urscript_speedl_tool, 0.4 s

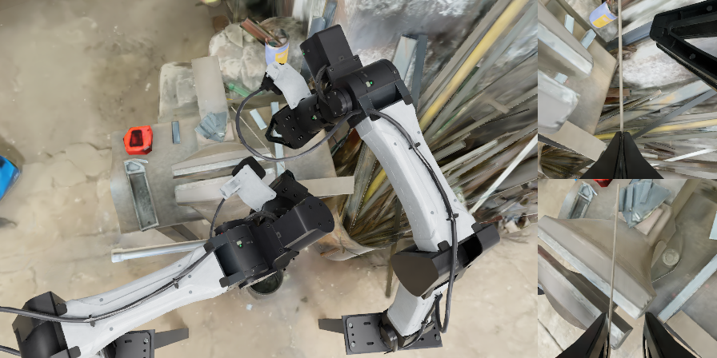R 32 620 316, -56 82 10, 63 34 70, 25. L 54 651 240, 18 51 84, 55 -76 35, 1. Camera 885, 3 94 34, 100 -3 0

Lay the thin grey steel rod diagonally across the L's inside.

speedl(in_tool([-0.001, -0.023, 0.014, 0.00, 0.03, 0.09]), a=5) # right
rq_move(192) # right
speedl(in_tool([0.000, 0.000, 0.000, 0.00, 0.00, 0.00]), a=5) # left
rq_move(255) # left
